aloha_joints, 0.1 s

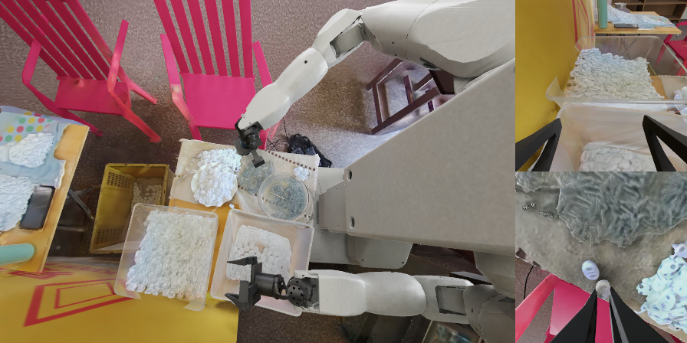R joints -21 -51 55 103 40 -13 75, 426 -232 20, 0 0 -100, 86 51 0, 13. L joints -31 3 2 -126 4 26 0, 446 240 180, 93 -1 -36, -1 -100 1, 89. Camera 371 77 875, 1 -24 -97, -100 -5 0
[-0.540, 0.060, 0.039, -2.199, 0.071, 0.457, 0.001, 0.99, -0.365, -0.892, 0.964, 1.796, 0.704, -0.231, 1.309, 0.14]

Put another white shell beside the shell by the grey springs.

[-0.540, 0.060, 0.039, -2.199, 0.071, 0.457, 0.001, 0.99, -0.363, -0.882, 0.973, 1.782, 0.713, -0.223, 1.299, 0.28]
